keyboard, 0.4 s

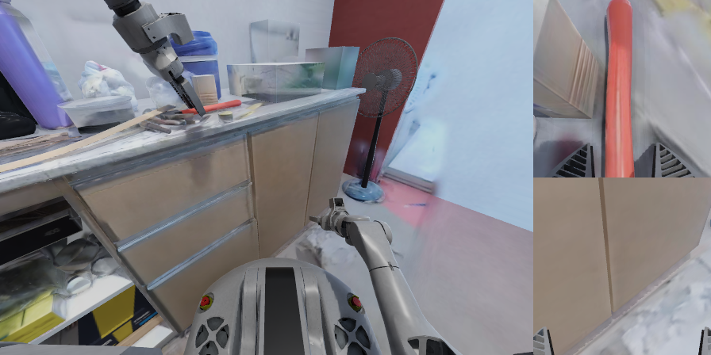R 258 641 621, 0 64 77, 100 1 -1, 119. L -219 121 581, 18 87 46, 72 19 -66, 49. Base. Camera 1034, -1 55 84, 100 2 0

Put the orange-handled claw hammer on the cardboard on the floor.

L> d2 r1
